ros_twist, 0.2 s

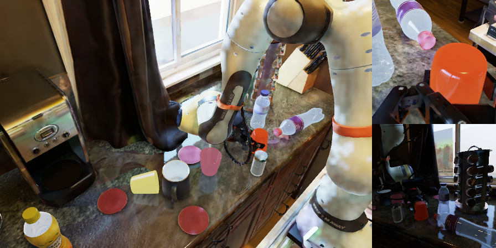R 322 -136 43, -51 -74 -43, -82 57 0, 67. Camera -7 548 749, 55 -50 -66, -67 -74 0

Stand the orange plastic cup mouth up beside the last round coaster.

twist: {linear: {x: 0.008, y: 0.001, z: 0.067}, angular: {x: -0.02, y: 0.04, z: 0.12}}
gripper: {position: 0.027}
